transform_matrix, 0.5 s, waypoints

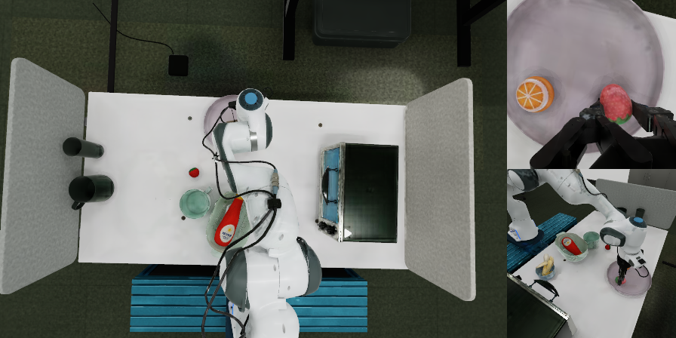R 717 28 30, 0 0 -100, 25 -97 1, 40. Camera 506 33 1065, 4 -3 -100, 2 -100 3
matrix: 0.969 0.248 0.001 0.717 0.248 -0.969 -0.005 0.028 0.000 0.005 -1.000 0.030; gripper: 0.040

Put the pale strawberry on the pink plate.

matrix: 0.971 0.241 0.000 0.715 0.241 -0.971 -0.006 0.025 -0.001 0.006 -1.000 0.030; gripper: 0.065
